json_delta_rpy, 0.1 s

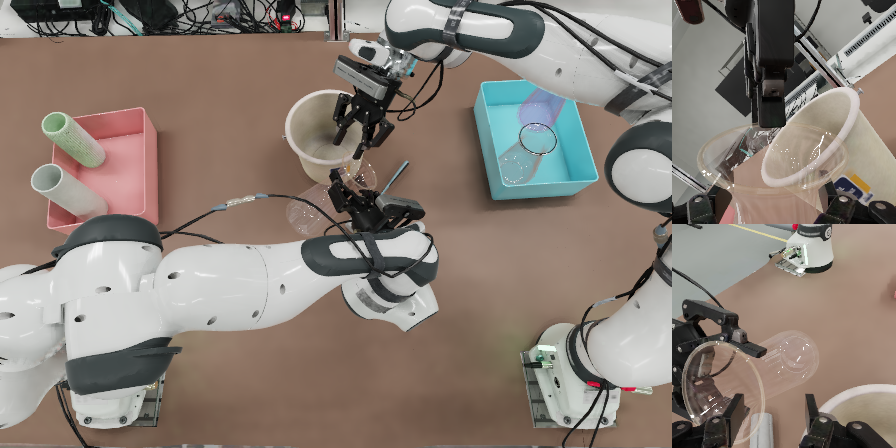R 414 -21 263, -58 44 -68, 70 70 -14, 53. L 359 -17 229, 91 38 -17, 16 -70 -69, 71. Camera -62 -14 1057, 35 2 -94, 0 -100 -2

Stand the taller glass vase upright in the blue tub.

{"right": {"position": {"x": -1.8, "y": 1.0, "z": -1.6}}, "left": {"grip": 0.35}}
